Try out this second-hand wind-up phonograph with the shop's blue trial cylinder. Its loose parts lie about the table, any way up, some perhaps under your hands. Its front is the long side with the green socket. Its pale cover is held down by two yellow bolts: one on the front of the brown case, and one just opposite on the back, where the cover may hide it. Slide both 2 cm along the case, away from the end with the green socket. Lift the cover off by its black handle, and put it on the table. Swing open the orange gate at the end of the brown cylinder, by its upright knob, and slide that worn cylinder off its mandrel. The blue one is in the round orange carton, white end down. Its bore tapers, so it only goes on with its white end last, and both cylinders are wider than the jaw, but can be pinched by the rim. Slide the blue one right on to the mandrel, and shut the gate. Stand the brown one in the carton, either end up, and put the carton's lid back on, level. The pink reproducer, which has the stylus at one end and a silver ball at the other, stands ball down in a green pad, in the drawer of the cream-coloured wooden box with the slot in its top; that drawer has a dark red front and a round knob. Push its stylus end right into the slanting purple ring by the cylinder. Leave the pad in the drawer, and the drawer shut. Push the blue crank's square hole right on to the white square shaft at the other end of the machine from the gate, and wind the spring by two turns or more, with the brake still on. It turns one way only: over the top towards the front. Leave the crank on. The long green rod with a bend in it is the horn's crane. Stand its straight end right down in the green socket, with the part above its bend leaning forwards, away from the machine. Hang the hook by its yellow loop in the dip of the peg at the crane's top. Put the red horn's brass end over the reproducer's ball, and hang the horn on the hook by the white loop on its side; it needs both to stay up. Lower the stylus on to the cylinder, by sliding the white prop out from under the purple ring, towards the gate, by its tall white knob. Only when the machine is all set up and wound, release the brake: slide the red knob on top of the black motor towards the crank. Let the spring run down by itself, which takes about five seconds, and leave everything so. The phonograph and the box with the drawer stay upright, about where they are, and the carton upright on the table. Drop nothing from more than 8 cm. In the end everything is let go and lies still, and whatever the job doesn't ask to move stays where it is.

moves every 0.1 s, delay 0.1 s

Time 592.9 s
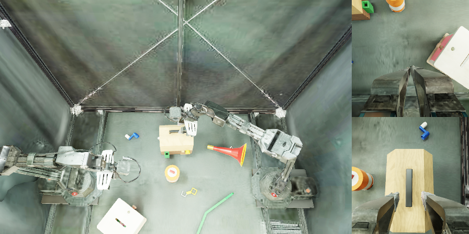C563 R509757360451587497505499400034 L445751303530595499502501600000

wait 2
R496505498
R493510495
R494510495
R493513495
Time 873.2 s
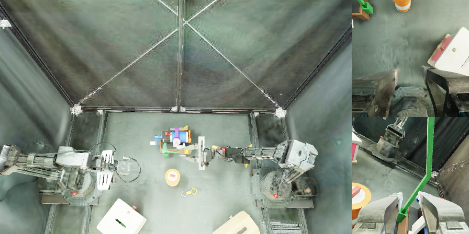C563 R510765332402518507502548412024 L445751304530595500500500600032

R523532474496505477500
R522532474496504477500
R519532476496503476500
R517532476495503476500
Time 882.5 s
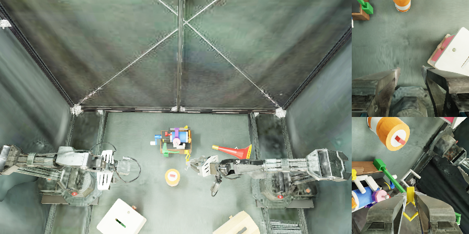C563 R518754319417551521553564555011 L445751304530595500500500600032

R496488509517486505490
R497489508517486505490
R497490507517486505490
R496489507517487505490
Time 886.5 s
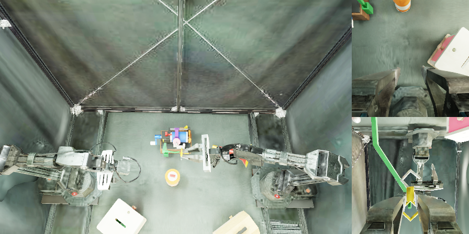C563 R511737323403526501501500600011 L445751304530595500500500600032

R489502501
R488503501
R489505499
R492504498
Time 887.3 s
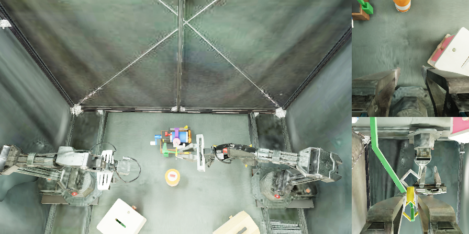C563 R505739324403526502502500600011 L445751304530595500500500600032

R498506497
R499504497
R500502497
R501503497
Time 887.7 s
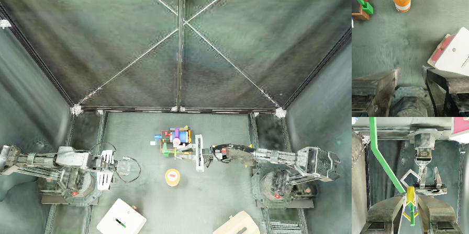C563 R504740324403525502502500600011 L445751304530595500500500600032

R501502497
R501503497
R501502497
R501503497
R501503498
R501503499
hold
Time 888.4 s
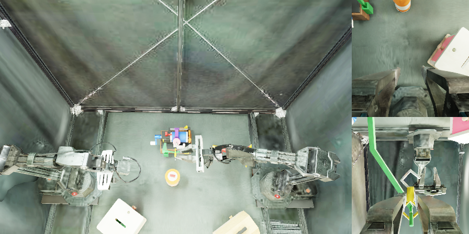C563 R504741323403525502502500600011 L445751304530595500500500600032

hold
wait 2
R500500500500500500514
R500500500500500500514
R500500500500500500511
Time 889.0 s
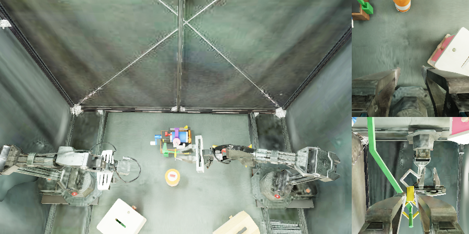C563 R505741323403525501502500600018 L445751304530595500500500600032

hold
hold
hold
hold
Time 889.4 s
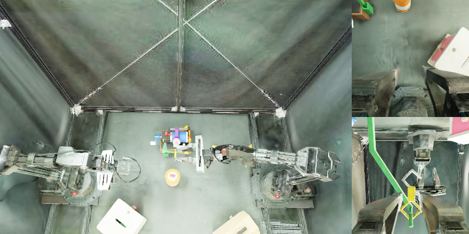C563 R505741323403525501502500600024 L445751304530595500500500600032

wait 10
R512497500
R525493500
R532489502498502500516
R532489505497505500516
R525494507492510498509
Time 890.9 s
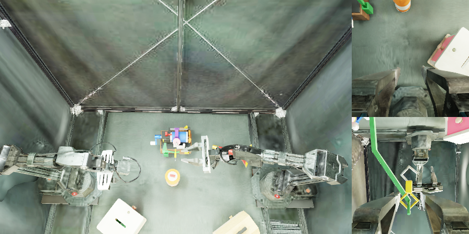C563 R512739322403526501502502600035 L445751304530595500500500600032

R519497510488514497500
R515500511486516497500
R514502511486517497500
R514504511487518498500
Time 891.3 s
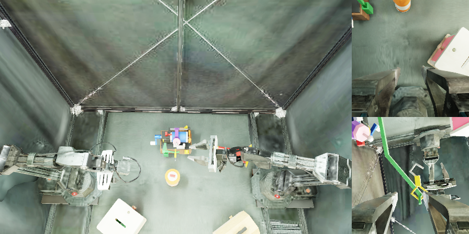C563 R519738326406531515521519596039 L445751304530595500500500600032

R514505512487519498500
R514507512486519499500
R514508513486520500500
R514509514488520500500
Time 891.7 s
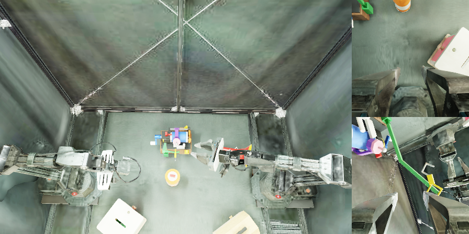C563 R524740329411536528540533586039 L445751304530595500500500600032

R513508513491519500500
R514508514491520500500
R514510513490520501500
R514511513490521502500
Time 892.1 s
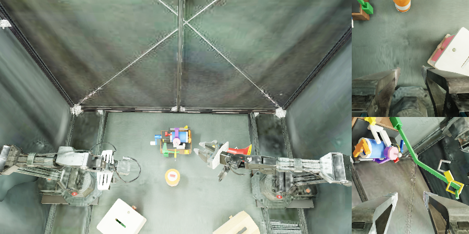C563 R528743334419540543558544568039 L445751304530595500500500600032

R515513513489521502500
R514514512490521502500
R514516512490521503500
R514517511491521504500
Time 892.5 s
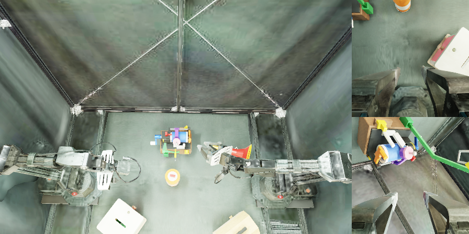C563 R533747338430545556571555545039 L445751304530595500500500600032

R515517511491521503500
R515517510492521503500
R515518510492522504500
R514518509493522505500
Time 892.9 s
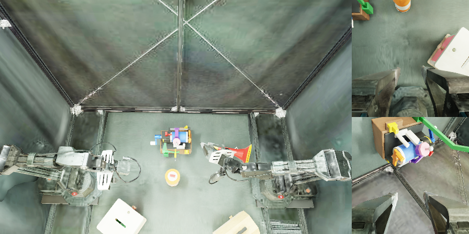C563 R539753341444549567576562518039 L445751304530595500500500600032

R514518508493521505500
R514517507493521506500
R515517507494522506500
R515518506494522506500
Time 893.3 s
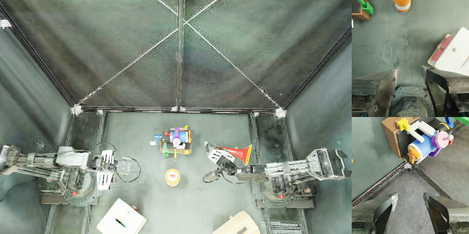C563 R544760343460553574574567492039 L445751304530595500500500600032

R515519505494522506500
R514518505495521507500
R514518505495522507500
R514519504495522507500
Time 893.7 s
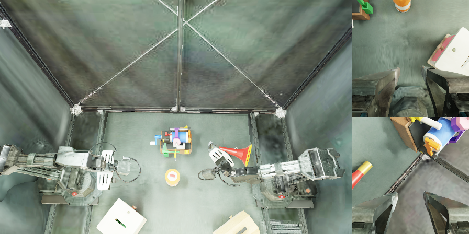C563 R550768345476558578563570467039 L445751304530595500500500600032

R514519504495522507500
R515520504496522507500
R516521504496523507500
R517521505497523507500
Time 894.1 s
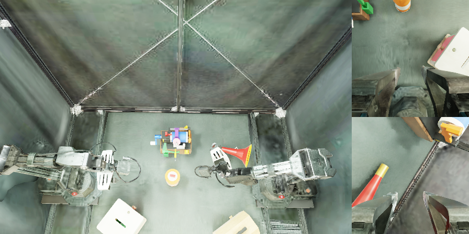C563 R556776345492562578547571448039 L445751304530595500500500600032

R517521505497524507500
R517522505497523506500
R517522504497523506500
R517521504498522506500
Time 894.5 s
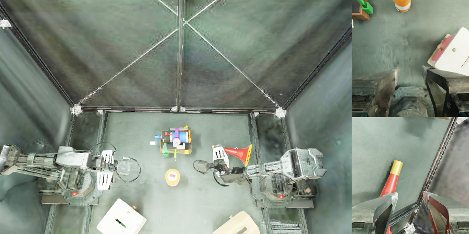C563 R562785345508567574526570434039 L445751304530595500500500600032

R515519503499519506500
R512515503499516505500
R507508503500510503500
R505506503500508503500
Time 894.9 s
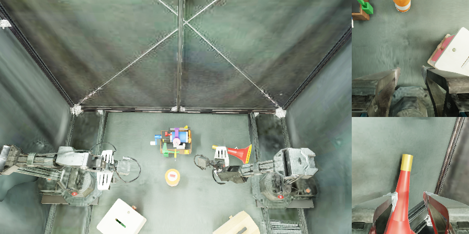C563 R567792345519570569507569428039 L445751304530595500500500600032

R505506503500508503500
R505507503500508503500
R505506503501508503500
R505506503501508503500
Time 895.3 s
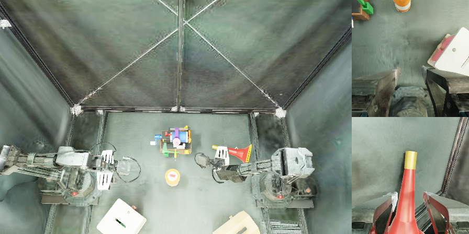C563 R569795345523571566500568427039 L445751304530595500500500600032

R505505503501507503500
R505505503501507503500
R504503503501505502500
R503501503501504501500
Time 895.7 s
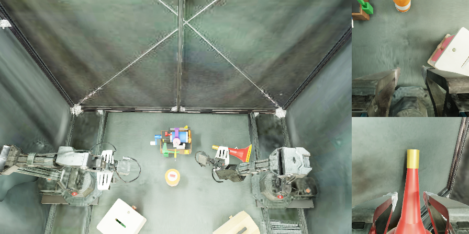C563 R569797345525572565493568427039 L445751304530595500500500600032

R502499503
R502499503
R502498504
R502498504
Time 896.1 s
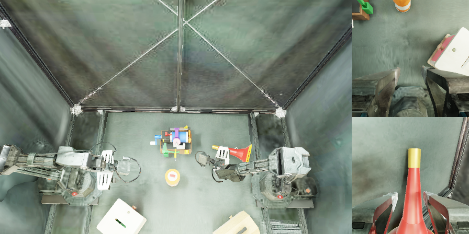C563 R570797345526572564492568427039 L445751304530595500500500600032

R501498503
R500499502
hold
hold
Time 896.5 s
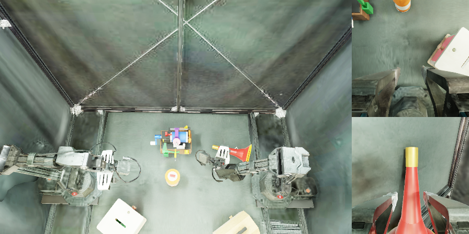C563 R570797345527572564491568428039 L445751304530595500500500600032

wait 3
R501501502
R502503503
R502503503
R503503502
R502502501
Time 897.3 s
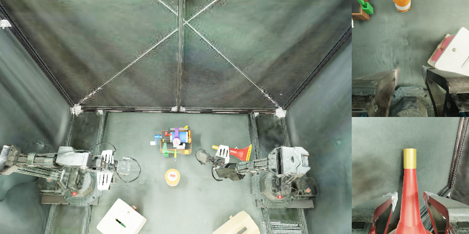C563 R570797346527572565490569428039 L445751304530595500500500600032

R503501500
R503502499
R503502499
R503501499
R502501499
R502502500
R502502501
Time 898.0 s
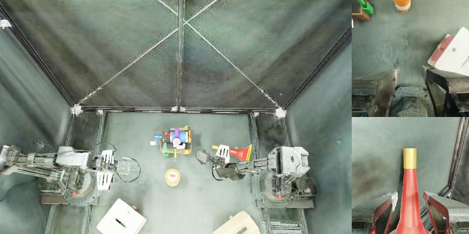C563 R571798347527572564490569428039 L445751304530595500500500600032

R503505504
R503506506
R503507507
R502505504
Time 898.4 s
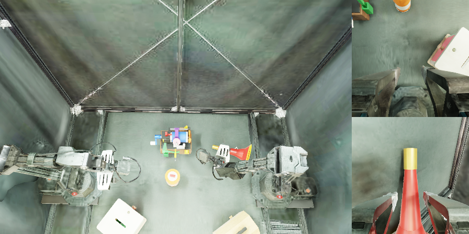C563 R571799348527572564490568428039 L445751304530595500500500600032

R502504504
R502505504
R503506505
R503505505
